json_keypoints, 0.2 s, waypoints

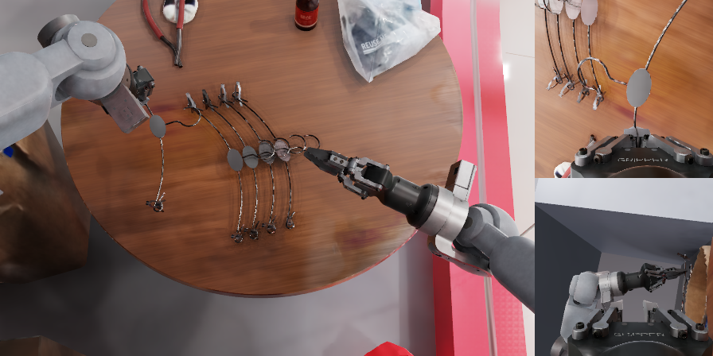R 501 -21 216, 24 95 19, 19 15 -97, 25. L 602 282 119, 36 -2 -93, -64 72 -26, 2. Camera 100 -13 1036, 39 6 -92, 15 -99 0
{"right": {"points": [471.8, -135.2, 193.1, 496.3, -24.3, 238.1, 504.7, -17.6, 194.6]}, "left": {"points": [559.0, 284.2, 231.0, 594.6, 290.3, 116.1, 608.9, 274.3, 121.8]}}

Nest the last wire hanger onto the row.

{"right": {"points": [471.7, -135.1, 193.1, 496.2, -24.3, 238.3, 504.7, -17.5, 194.1]}, "left": {"points": [543.6, 227.7, 230.9, 584.5, 220.7, 117.9, 596.9, 206.7, 125.0]}}
